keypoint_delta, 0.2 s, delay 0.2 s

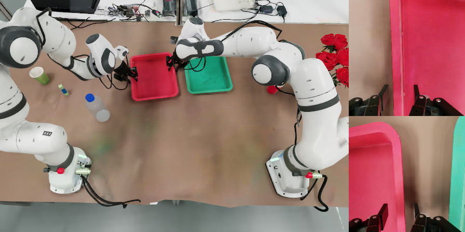R -15 1008 799, -31 95 -5, 94 31 11, 45. L -249 995 710, 32 95 5, 94 -32 12, 43. Camera 1034, -1 90 43, 100 1 0

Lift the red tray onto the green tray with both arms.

R501499500504502499495499499 L504506506504499500495502497
